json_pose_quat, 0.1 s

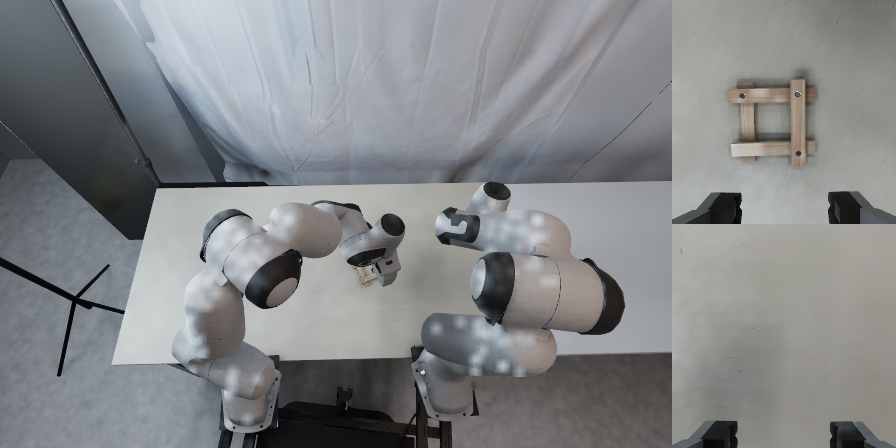R 354 -401 210, 0 0 -100, -5 -100 0, 46. L 321 -100 147, 5 12 -99, -94 -34 -9, 45. Camera -163 42 1281, 49 -3 -87, -5 -100 0
{"right": {"position": [0.354, -0.401, 0.210], "rotation": [0.001, 1.000, -0.023, -0.002], "gripper": 0.046}, "left": {"position": [0.321, -0.100, 0.147], "rotation": [0.065, -0.817, 0.573, 0.012], "gripper": 0.045}}

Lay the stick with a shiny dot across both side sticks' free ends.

{"right": {"position": [0.354, -0.400, 0.210]}, "left": {"position": [0.323, -0.102, 0.146], "rotation": [0.063, -0.818, 0.572, 0.012]}}
